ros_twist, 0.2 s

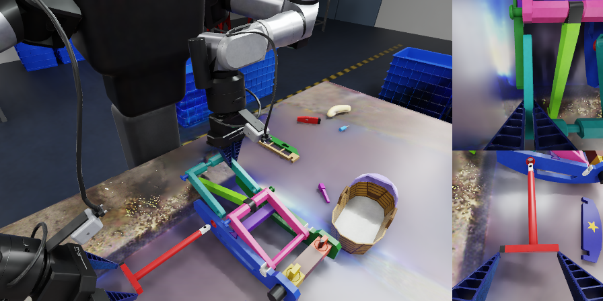R 400 -302 57, 10 70 -71, 98 3 17, 87. L 315 38 101, 20 0 -98, 4 -100 1, 12. Camera 720 -321 550, -61 51 -60, 64 77 0

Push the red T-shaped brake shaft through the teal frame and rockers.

right_twist: {linear: {x: 0.000, y: 0.000, z: 0.000}, angular: {x: 0.00, y: 0.00, z: 0.00}}
right_gripper: {position: 0.046}
left_twist: {linear: {x: -0.002, y: 0.002, z: -0.013}, angular: {x: 0.00, y: 0.00, z: 0.00}}
left_gripper: {position: 0.000}
